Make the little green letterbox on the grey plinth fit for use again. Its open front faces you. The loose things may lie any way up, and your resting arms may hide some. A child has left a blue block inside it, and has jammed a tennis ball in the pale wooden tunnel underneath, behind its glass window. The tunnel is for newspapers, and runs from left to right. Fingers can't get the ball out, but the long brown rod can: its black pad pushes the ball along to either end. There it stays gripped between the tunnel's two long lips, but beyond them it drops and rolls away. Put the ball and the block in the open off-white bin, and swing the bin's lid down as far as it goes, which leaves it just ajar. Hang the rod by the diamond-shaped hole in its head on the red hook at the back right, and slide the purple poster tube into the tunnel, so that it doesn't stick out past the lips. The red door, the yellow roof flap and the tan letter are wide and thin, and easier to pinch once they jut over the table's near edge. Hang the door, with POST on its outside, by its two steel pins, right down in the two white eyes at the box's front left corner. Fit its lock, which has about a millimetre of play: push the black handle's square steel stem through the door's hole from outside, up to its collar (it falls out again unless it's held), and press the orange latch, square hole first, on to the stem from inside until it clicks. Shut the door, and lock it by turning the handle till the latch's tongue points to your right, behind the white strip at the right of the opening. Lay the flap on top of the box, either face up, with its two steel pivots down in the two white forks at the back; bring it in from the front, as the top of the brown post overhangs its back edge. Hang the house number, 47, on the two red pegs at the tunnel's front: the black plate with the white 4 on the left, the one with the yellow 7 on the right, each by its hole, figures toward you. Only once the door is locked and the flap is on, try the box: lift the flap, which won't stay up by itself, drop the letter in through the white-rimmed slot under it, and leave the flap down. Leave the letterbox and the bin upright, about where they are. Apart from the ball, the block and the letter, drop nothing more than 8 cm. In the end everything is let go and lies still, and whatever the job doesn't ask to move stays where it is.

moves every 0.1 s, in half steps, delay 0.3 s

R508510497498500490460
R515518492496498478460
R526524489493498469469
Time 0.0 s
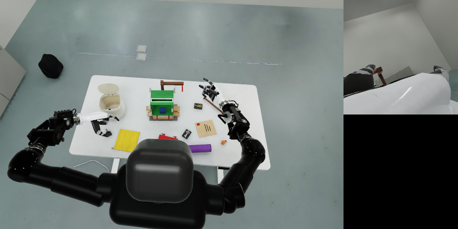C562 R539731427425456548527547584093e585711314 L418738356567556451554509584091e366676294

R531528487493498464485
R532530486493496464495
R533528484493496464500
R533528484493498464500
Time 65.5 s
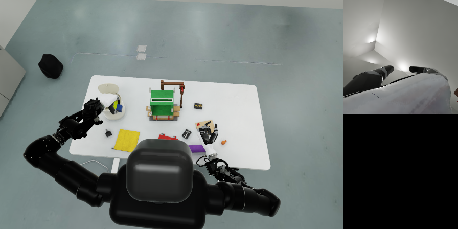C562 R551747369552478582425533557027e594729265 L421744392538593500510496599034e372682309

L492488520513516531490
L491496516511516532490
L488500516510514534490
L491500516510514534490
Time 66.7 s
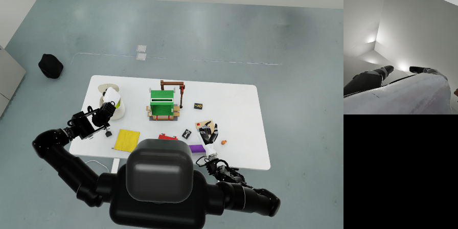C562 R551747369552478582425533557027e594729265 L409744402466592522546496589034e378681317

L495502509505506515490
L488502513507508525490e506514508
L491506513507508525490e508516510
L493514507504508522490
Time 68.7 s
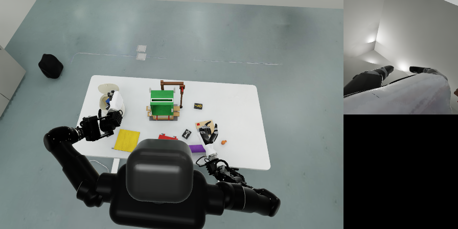C562 R551747369552478582425533557027e594729265 L404751407439570537558507581034e383686323

L500510500
L499506501500500500524
L499502501500500500524
L499502499500500500512
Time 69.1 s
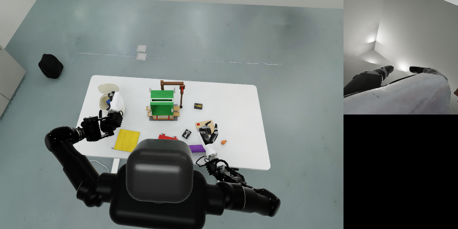C562 R551747369552478582425533557027e594729265 L405753407439570537558507581034e384687323

hold
hold
hold
hold
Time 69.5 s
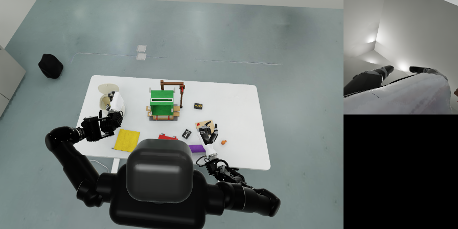C562 R551747369552478582425533557027e594729265 L404754407439570537558507581048e384687323

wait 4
L500476500
L500452500499498501500
L494432500493488496500
L494424497488478489500
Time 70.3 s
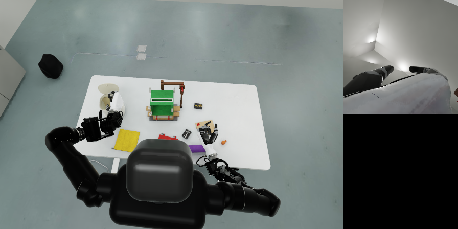C562 R551747369552478582425533557027e594729265 L404753407439570537558508581048e383686323

L493420499491476483529
L493424499492478479529
L487432502493480475514
L485438508494480471500
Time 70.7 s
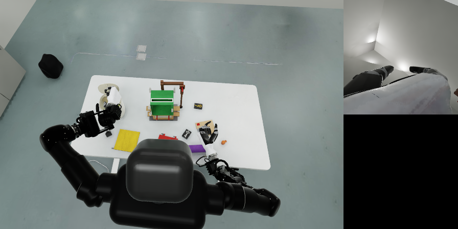C562 R551747369552478582425533557028e594729265 L404742405439576525549511586056e382680322

L484452515496480469500
L487460520497480470500
L490474523496480472500
L494482527495480473500e518484513
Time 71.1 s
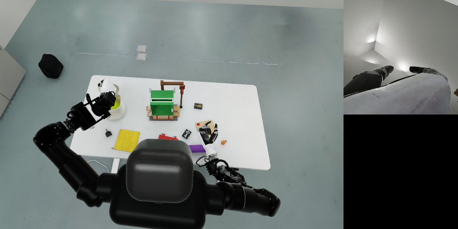C562 R551747369552478582425533557028e594729265 L402730405453588512539508592076e382674320

L499490518496490483500e516484509
L505482524501492482500
L501492525496484472500
L498498528497482468500
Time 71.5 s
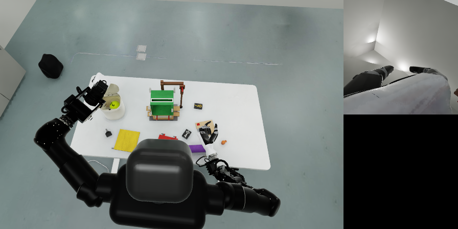C562 R551747369552478582425533557028e594729265 L400726409470595503527506596076e383673321

L500504524497484470500
L499512518497486473500
L501514517497486473500
L500518511496488478500
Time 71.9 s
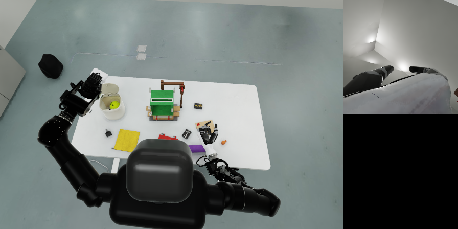C562 R551747369552478582425533557028e594729265 L401725414490599499517503598076e386673323

L502518507496492483500
L504514504497496489500
L503514503498496493500
L503514503
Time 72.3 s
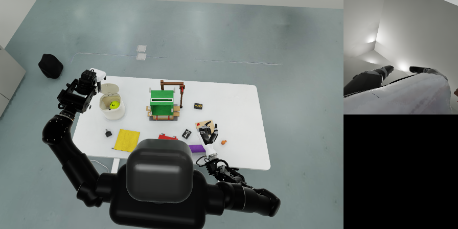C562 R551747369552478582425533557028e594729265 L401727417507600497509502600076e387675325

L501514501e503496503
L501512501e504496501
L506502505501500496500
L506506503
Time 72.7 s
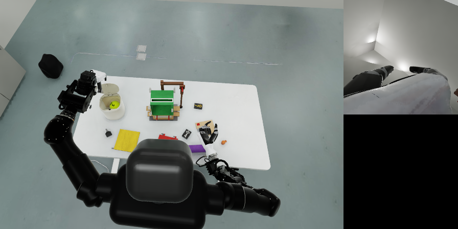C562 R551747369552478582425533557028e594729265 L401731417511599496506503600076e387677325

L503508500
L503508500
L504506501
L504506501
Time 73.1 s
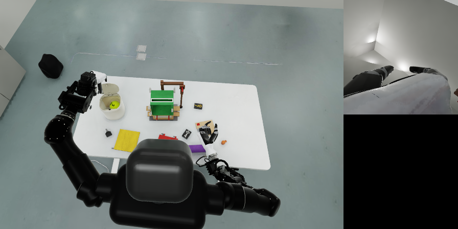C562 R551747369552478582425533557028e594729265 L401732417513599496506503600076e387677325

L504508501
L503510500
L503510500
L506508500
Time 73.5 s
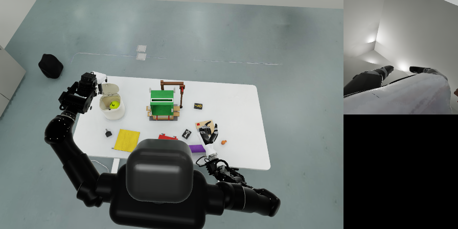C562 R551747369552478582425533557028e594729265 L401734417513599496506503600076e387677325

L506508500
L506510500
L504506501
L504502501
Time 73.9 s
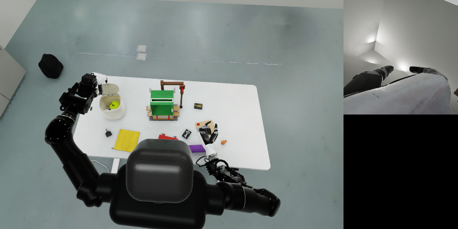C562 R551747369552478582425533557028e594729265 L401735417513599496506503600076e387678326

hold
hold
hold
L505496488
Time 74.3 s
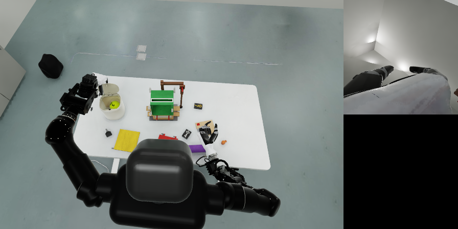C562 R551747369552478582425533557028e594729265 L401736417513599496506503600076e387678325

L505494477
L503492470
L499492475
L500496473
L502500472
L500500470
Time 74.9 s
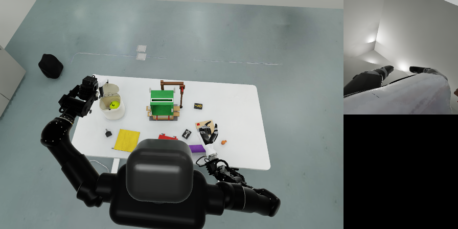C562 R551747369552478582425533557028e594729265 L403735413513599496506503600076e384677323

L500500470
L499500480
L501504482
L503506476
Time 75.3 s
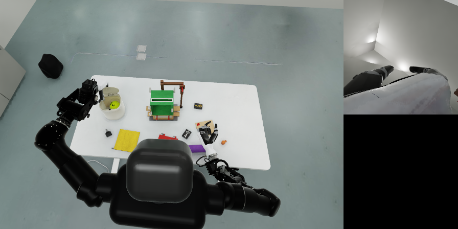C562 R551747369552478582425533557028e594729265 L403735408513599496506503600076e381676319

L503508470
L502508472
L499506480
L501508482
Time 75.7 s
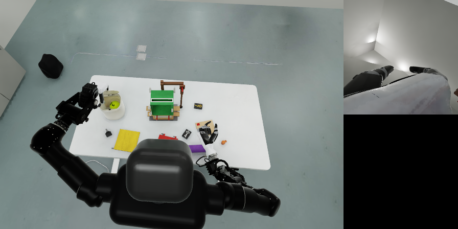C562 R551747369552478582425533557028e594729265 L404736403513599496506503600076e378676316

L502512480
L502514477
L500514479
L501512482
